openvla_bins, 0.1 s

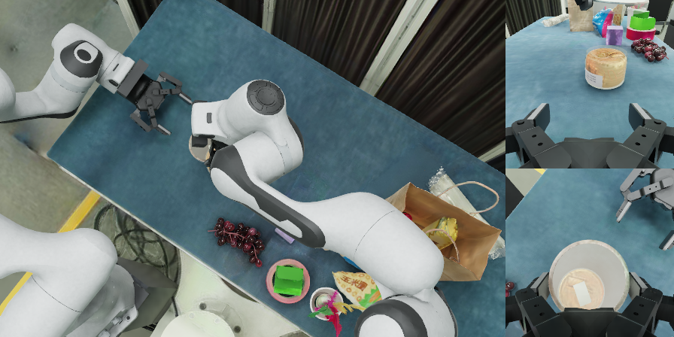R -98 -55 1275, -37 21 91, -2 -98 21, 81. L -182 -125 1385, 79 56 26, -53 83 -18, 85. Camera 1377, 0 -22 -98

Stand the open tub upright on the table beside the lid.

122 125 131 128 128 128 197 123 122 127 129 127 128 255
